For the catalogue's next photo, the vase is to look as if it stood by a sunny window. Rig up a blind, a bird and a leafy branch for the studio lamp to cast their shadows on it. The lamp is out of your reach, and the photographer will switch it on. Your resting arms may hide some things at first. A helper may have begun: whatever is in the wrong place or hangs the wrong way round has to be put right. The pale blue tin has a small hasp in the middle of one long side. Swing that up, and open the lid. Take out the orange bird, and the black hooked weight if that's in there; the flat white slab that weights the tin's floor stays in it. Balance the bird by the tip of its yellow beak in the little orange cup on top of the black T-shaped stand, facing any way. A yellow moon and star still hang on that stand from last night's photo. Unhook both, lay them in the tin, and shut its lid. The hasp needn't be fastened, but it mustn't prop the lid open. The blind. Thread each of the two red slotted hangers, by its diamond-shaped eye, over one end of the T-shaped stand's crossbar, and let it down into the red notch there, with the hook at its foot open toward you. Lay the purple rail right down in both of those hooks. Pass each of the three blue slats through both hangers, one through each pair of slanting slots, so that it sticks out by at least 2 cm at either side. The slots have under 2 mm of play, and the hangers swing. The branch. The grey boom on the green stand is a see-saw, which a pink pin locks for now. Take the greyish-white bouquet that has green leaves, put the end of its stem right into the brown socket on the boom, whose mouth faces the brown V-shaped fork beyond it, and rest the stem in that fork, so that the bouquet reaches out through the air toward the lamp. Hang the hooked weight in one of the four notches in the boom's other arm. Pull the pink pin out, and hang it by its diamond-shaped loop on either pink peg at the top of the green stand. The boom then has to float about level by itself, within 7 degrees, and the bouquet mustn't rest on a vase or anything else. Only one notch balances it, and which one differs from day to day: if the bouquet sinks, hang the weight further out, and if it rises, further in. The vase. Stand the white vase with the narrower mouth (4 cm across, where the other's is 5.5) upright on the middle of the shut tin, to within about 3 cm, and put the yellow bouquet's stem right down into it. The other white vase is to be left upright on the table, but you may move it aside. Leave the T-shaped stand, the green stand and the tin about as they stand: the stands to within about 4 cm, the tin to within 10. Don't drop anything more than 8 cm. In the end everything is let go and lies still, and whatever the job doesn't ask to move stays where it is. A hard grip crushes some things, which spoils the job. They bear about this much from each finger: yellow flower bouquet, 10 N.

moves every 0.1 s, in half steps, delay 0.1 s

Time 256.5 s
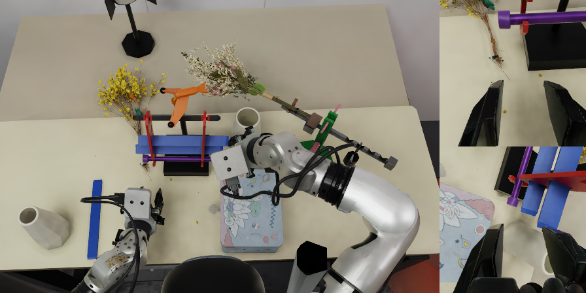C563 R503674336457583535470450581033e559632291 L457701328505543590600501494034e429684251

R507508486498482498500 L459470486512494493500
R509510484498478498500 L451476480510494495500
R513512483498476498500 L437482469506492496500
R509508486498482500500 L459472488512494497500
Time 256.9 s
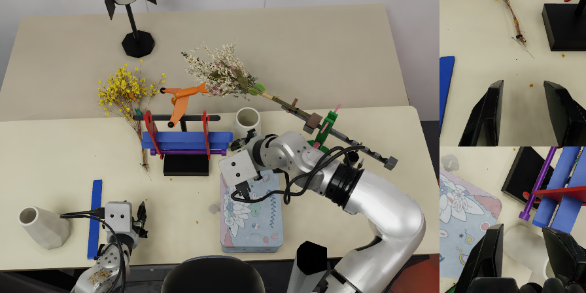C563 R505675334454584530460450577033e561634290 L448704321502546589600499498034e426679241

R507508486500482498500 L456472490512494499500
R511510485500478498500 L449478481508494498500
R513512483500476498500 L435484473506492502500
R511508487500482498500 L453476488510494501500
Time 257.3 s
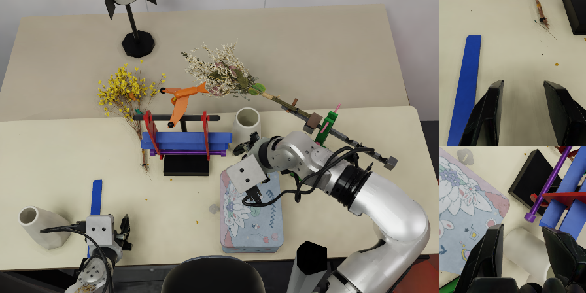C563 R507676332451584525450450571033e563635289 L439706314499549587600498502034e426674233

R504504490500490498500 L460474494510494502500
R502504494 L464476494508496502500
R500504496 L466480490508496502500
R500504496 L472478497508498502500
